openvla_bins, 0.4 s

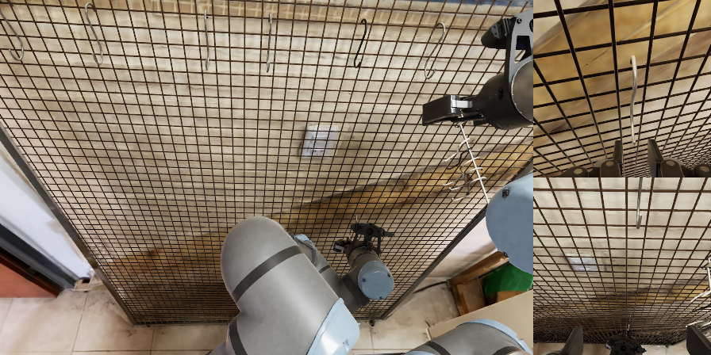R 303 -96 571, -10 4 99, 99 -1 10, 87. L 264 200 1058, 8 -9 99, 98 18 -6, 26. Camera 1943, 6 -56 -83

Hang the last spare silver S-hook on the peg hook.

128 128 128 128 128 128 253 128 127 128 128 128 128 76
